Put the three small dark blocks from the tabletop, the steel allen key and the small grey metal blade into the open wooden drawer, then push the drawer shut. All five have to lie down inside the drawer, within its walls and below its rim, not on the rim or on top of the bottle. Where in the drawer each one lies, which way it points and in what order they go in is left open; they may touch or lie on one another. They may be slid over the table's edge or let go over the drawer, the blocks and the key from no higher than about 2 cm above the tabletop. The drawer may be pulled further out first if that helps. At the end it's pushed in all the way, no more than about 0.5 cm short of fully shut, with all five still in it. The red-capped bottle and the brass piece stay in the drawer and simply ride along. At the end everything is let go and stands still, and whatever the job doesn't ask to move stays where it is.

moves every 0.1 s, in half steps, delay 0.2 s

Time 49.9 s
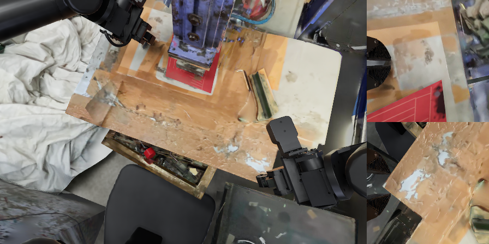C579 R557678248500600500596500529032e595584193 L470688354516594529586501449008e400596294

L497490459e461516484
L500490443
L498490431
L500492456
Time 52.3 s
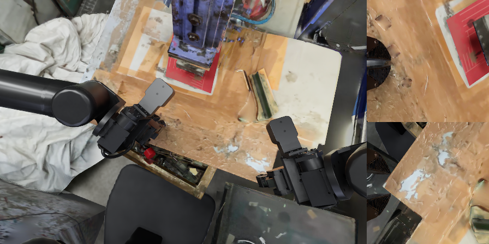C579 R557678248500600500596500529032e595584193 L482686285523594525573500432008e386611285

L527498461501508497493
L533496455502508499493
L539496442500512500493e550508510
L528498463502508499493e536496513
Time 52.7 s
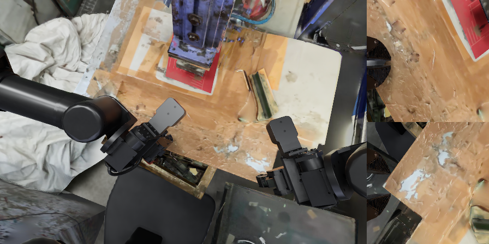C579 R557678248500600500596500529032e595584193 L487686275525594523568500426008e393614286

L523500475502506499493
L524502479502506499493
L524502479
L518504485502502499493
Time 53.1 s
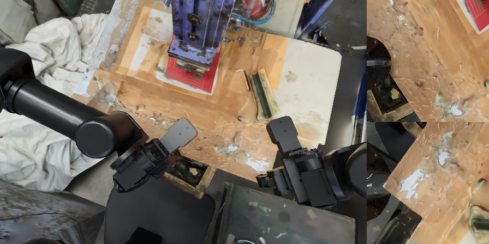C579 R557678248500600500596500529032e595584193 L493687265526594520562500422008e401616288

L515504488501504497493e520486510
L513502494e520478514
L511498501
L511498496502502499493
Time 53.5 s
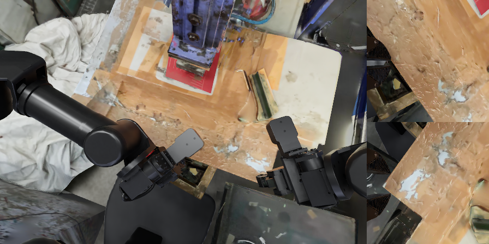C579 R557678248500600500596500529032e595584193 L496689261527594519560499420008e405617288

L512498498
L512498498502502499493
L509498501e517480511
L506498506502500499516e515474514
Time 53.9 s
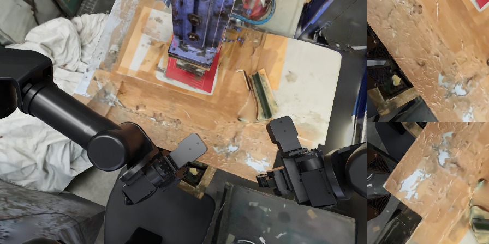C579 R557678248500600500596500529032e595584193 L498689258528594519558499419008e408615289

L504494511504498499516
L503494508502498499513
L504494507502500499506
L504494507
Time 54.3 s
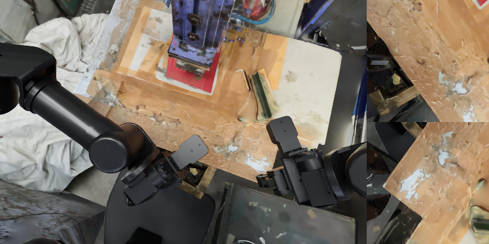C579 R557678248500600500596500529032e595584193 L498689258527594519558500419019e410613290

L503496508
L502498506
L501498504
hold
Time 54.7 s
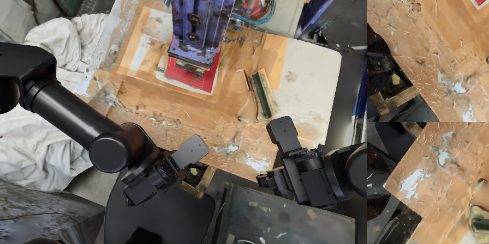C579 R557678248500600500596500529032e595584193 L498689258528594519558500418023e411613290

hold
hold
L487508479500498500477
L475516458498498501477
L463530436495502504485
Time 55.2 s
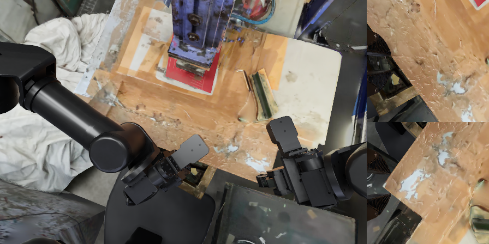C579 R557678248500600500596500529032e595584193 L498689259528594521559500419019e410613290

L463536436495502504500
L463540435495502504500e502526487
L474526454e507508496
L475530458498502505500
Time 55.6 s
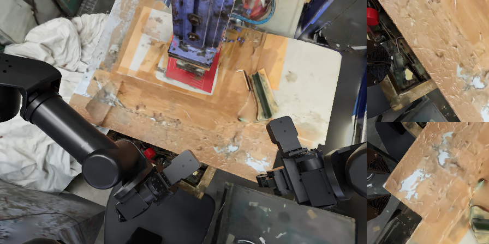C579 R557678248500600500596500529032e595584193 L493694249527594520559500419000e409619287

L474540456
L468554443495502504500
L476538460495502504500
L484544472496500506500
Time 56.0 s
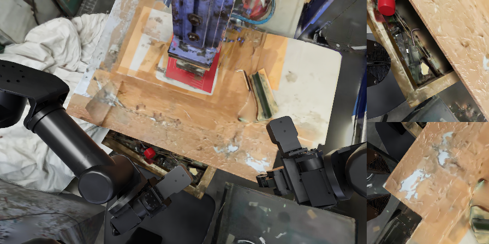C579 R557678248500600500596500529032e595584193 L488701241525595519559500419000e410623285

L490560476496500506500e515518488
L484572472496500506500e514522485
L495548498
L508528516
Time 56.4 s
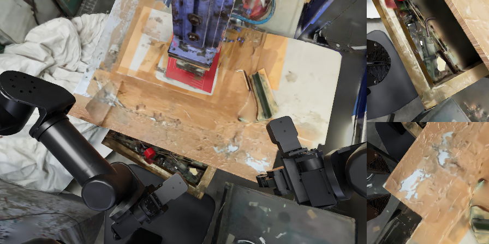C579 R557678248500600500596500529032e595584193 L485711236522596516559500419000e411627282

L516510528
L517502530
L520498533
L524498540
